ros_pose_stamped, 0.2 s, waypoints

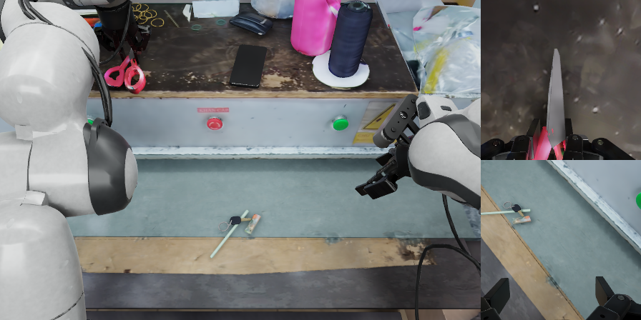R 430 -260 292, 28 36 -89, 78 -62 0, 88. L 763 285 335, 10 0 -100, 5 -100 0, 29. Camera -2 7 933, 59 0 -80, 0 -100 0
right_pose: {position: {x: 0.4300, y: -0.2598, z: 0.2918}, orientation: {x: -0.875, y: -0.423, z: -0.210, w: 0.103}}
right_gripper: {position: 0.0884}
left_pose: {position: {x: 0.7633, y: 0.2855, z: 0.3351}, orientation: {x: 0.999, y: 0.024, z: 0.048, w: 0.000}}
left_gripper: {position: 0.0295}

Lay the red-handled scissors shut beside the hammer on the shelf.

right_pose: {position: {x: 0.4299, y: -0.2597, z: 0.2918}, orientation: {x: -0.875, y: -0.423, z: -0.210, w: 0.103}}
left_pose: {position: {x: 0.7660, y: 0.2818, z: 0.3302}, orientation: {x: 0.998, y: 0.028, z: 0.059, w: 0.000}}
left_gripper: {position: 0.0001}
